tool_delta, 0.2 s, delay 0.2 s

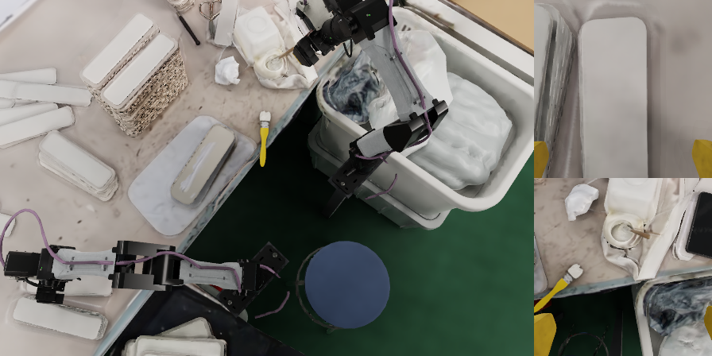R 118 940 609, -33 88 34, 69 -2 72, 94. L -563 1199 59, -39 92 -10, 4 12 99, 92. Camera 1260, 0 96 27, 100 0 0

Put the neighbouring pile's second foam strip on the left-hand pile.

R500500500 L490501517500500500501
